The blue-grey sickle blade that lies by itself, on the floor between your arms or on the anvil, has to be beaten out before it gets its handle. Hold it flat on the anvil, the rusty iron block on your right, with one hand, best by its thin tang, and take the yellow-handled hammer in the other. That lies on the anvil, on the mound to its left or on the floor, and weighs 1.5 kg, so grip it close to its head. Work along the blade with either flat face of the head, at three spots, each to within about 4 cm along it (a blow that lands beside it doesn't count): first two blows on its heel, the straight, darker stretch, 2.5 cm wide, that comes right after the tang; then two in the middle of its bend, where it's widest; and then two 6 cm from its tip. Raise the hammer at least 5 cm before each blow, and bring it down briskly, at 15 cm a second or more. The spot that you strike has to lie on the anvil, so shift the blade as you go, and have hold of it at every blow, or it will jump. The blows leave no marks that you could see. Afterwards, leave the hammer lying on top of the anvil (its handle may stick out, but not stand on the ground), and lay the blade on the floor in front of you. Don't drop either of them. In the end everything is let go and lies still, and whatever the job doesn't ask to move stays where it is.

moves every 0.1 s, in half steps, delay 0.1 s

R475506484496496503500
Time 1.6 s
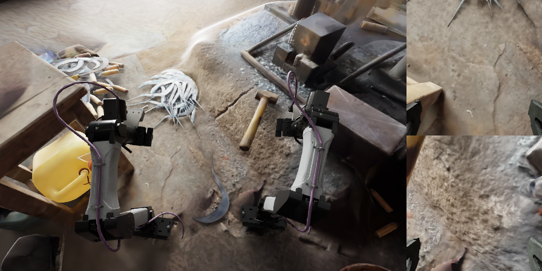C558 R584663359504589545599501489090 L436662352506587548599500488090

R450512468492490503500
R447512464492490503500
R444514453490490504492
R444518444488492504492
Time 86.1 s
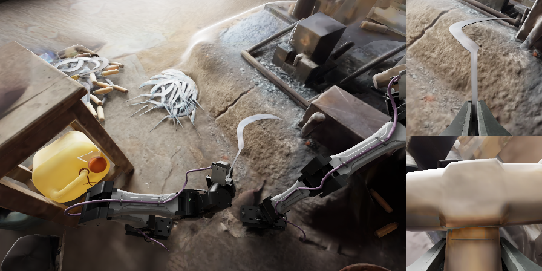C558 R657612369531524592580441489040 L524673322549526583586468460004

R448420506518488487490 L439570498500470514497
R449422508518488489490 L437572498505470519497
R449422508518488489490 L431574497509470521497
R449422510519488491490 L422584493514468524497
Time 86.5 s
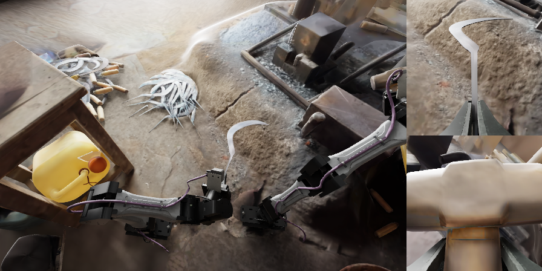C558 R655615368533530589586450485040 L519682320540530586590470468004

R451416510520486487490 L429568500514472524497
R451414512522486486490 L425562498520474525497
R452416514522486488490 L420558497526476524497
R452422518521488492490 L411566490533478529497
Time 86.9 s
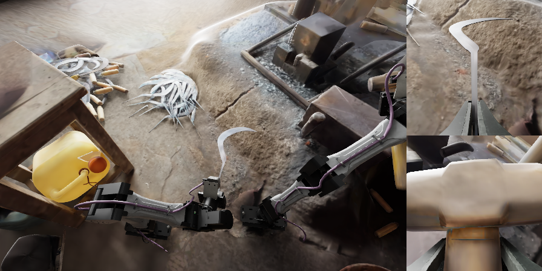C558 R654617368535536587589459481040 L514692317532533589594476475004

R454418518522484486490 L425546498531482525497
R455420520522484488490 L421538501532488523497
R457424521523486490490 L419534501534492521497
R457430523521488494490 L412544496536496524497
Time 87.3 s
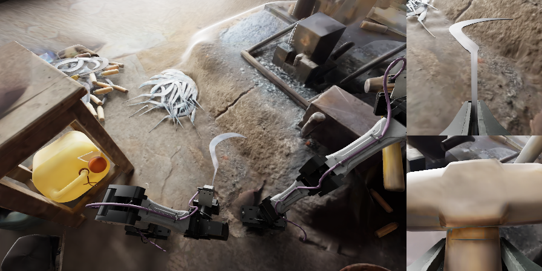C558 R652620367535542583592470476040 L506704314526531591596485478004

R455434524520488497490 L415554498531498525497
R455438524520490499490 L417552501528500520497
R460438527520488499490 L422544507525502516497
R462450529519490503490 L437548510521502515497
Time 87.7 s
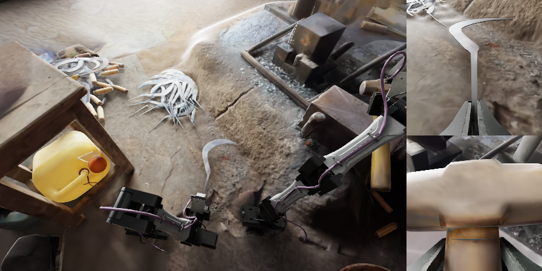C558 R649624367535550579594482470040 L497717311525530592597494476004

R462458529517492505490 L451554512514502512497
R471456535518490501490 L465538512513502508497
R476472536514490500490 L473534510508502509497
R480482540510488500490 L477538508500502512497
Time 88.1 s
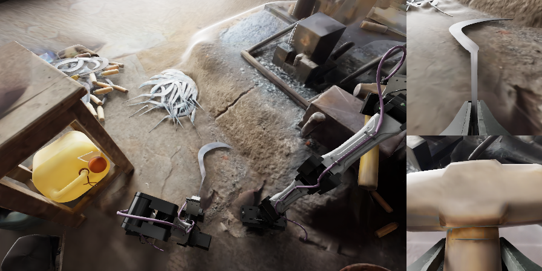C558 R644628366534558574593493463040 L492725311525529593597495475004

R489494544508486497490 L479538508497502517497
R496508547503482495490 L477536506495502519497
R502516550503480495490 L476528504495500517497
R508524551501480496490 L474526504495500519497
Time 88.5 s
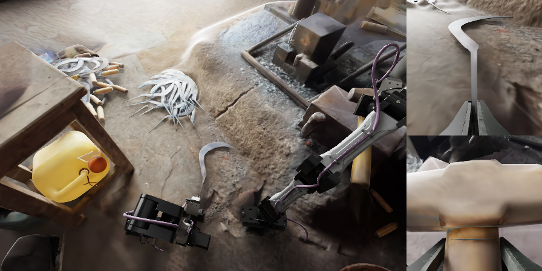C558 R642632365533566568592496460040 L493728311526528592596493474004

R511526553503480495490 L472524503495500521497
R513524555503478495490 L470524503495500521497
R513520557505478495490 L470524503495500521497
R513514557509478492490 L470524505495500521497
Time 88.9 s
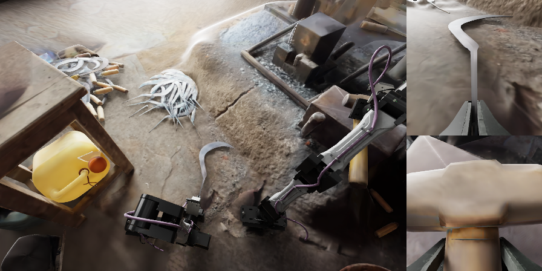C558 R641639365531573562591496459040 L493728311526528592596493474004

R509512553510478496490 L472520505497500519497
R504512550510476498490 L474514504499500516497
R502500546512476496490 L480508503500500512497
R499500545512476496490 L487504504502500510497
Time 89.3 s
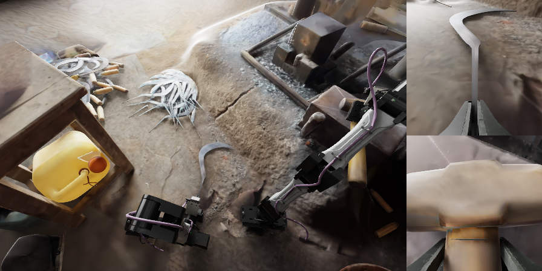C558 R641643365529576558591497459040 L491730311525531592597497474004

R497504543510478498490 L488502504501500508497
R494508539508478501490 L492500503
R490510538507478503490 L496498503
R492508540509478503490
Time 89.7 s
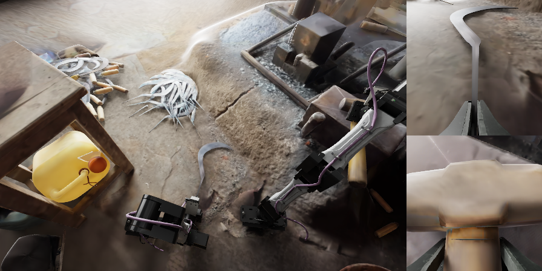C558 R641643365529576558591497459040 L490731311525533591597499474004

R493506542511476502490
R493506542511476502490
R493506542511476502490
R493506542511476502490
R493506542511476502490
R493506542511478502490
R492506540511478502490
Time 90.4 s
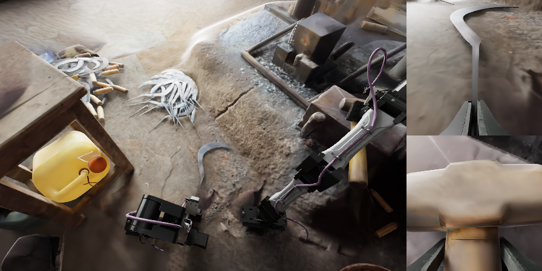C558 R641643365529576558592496460040 L490731311524533591597501474004

R492506538511482504490
R491506534509486507490
R492504526507490507490
R491504518505494507490
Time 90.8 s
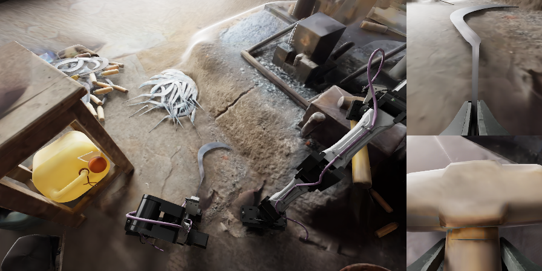C558 R641643368526574561594496466040 L489731312524533591597502474004

R492504513505496505490
R493502509503498506490
R495502505
R496502501
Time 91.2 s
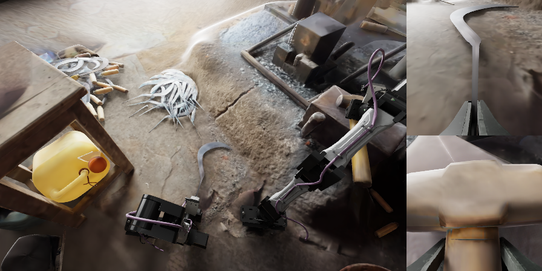C558 R641644370524574564595498468040 L489731312524533591597502474004

R496502499
hold
R498502498
R498502498
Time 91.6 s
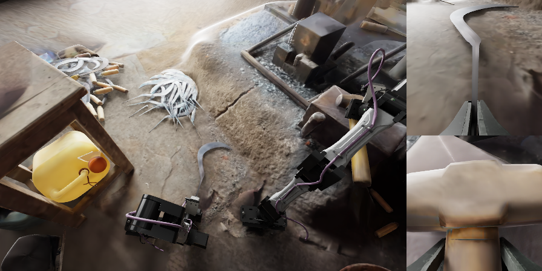C558 R641644370523573564595499468040 L489731312524533591597502474004

R497502496
hold
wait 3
R498500498500500500514 L502498500502500498514
R500498500500500500513 L502498500502500498509
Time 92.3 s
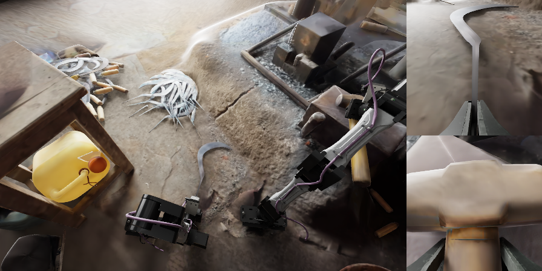C558 R641644370523573564595499468040 L489731312524533591597502474005

R500498500500500500524 L502498500502500498519
R497520484489504506513 L502498500502500498511
R503538479483508509507 L502498500502500498507
R505560467474512512500
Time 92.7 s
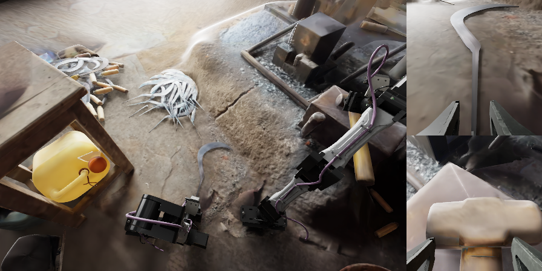C558 R640635375523563574596497473064 L489731312524533591597502474025

R507570458470514517500
R505568459470514517500
R496544440480514513505 L499486496
R486520425488512512505 L499472492
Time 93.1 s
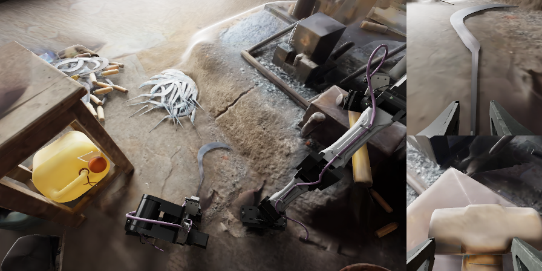C558 R640635376523562575596496474065 L489731312524533591597502474025

R486514425490512512500 L499470492
R477472425505508503506 L496448490502500500508
R463444423516502497506 L490434489503500504508
R461446433516498497506 L486428490503500504507
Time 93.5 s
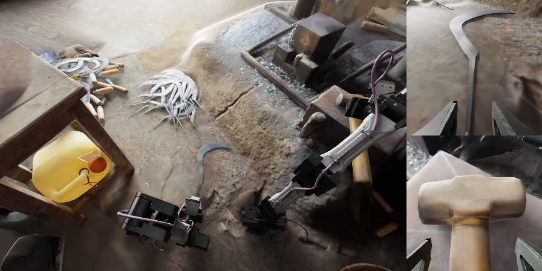C558 R640635366527564572594497467072 L491726310524533591597499475030

R468454453514496498500 L483438495503500506500
R474478480508494501500 L478454502504498512500
R484498488503496506500 L480464503504498512500
R490502487501498506500 L486468500504500510500
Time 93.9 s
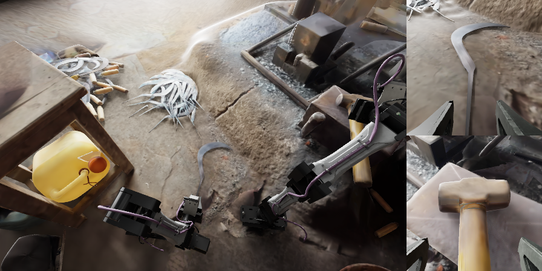C558 R636626359529556577594496467076 L490717309525532591597497475035

R490500486 L489476498501500506500
R488500488 L491478497
R488500488 L494480499
R488500488 L494478499
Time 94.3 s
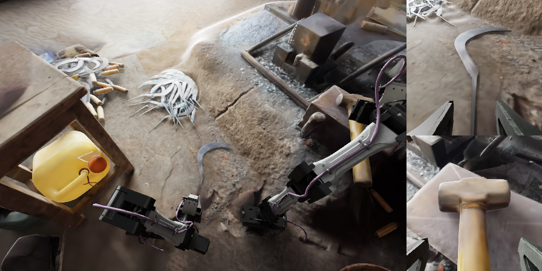C558 R636627358528555578595497468076 L489713309524532592597500475035

R488502488 L493478497
R488502488 L495484497
R488502490 L496490499
R490504491 L496496499
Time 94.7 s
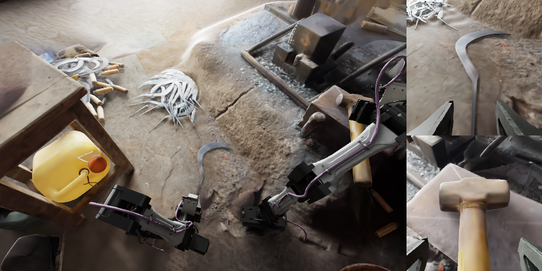C558 R636626358528555579595497468076 L489710308524532592597500475035

R495506495 L496498499
R498504498 L498498498
hold
hold
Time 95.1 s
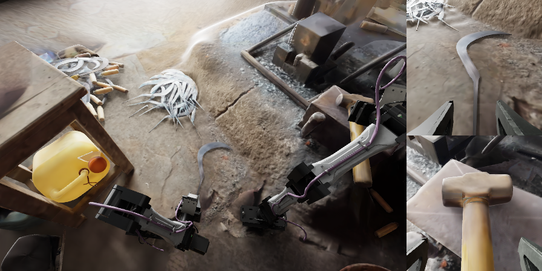C558 R635627357527557578595499468076 L489710308523532592597501475035

hold
hold
hold
hold
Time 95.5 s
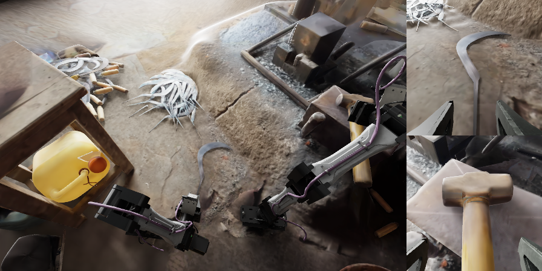C558 R635627357527557578595499468076 L489710308523532592597501475035

hold
hold
hold
hold
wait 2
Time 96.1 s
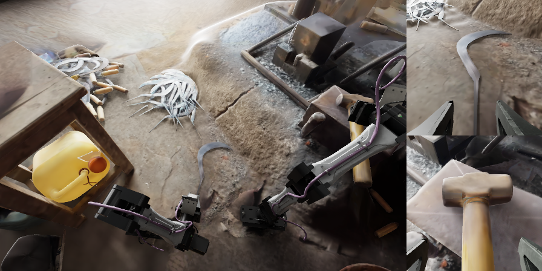C558 R635627357527556578595498468076 L489710308523532592597501475035

hold
hold
hold
hold
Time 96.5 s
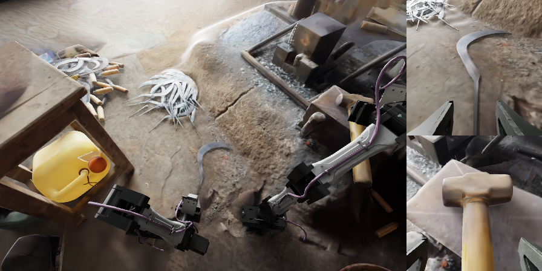C558 R635627357527556578595498468076 L489710308523532592597501475035

done
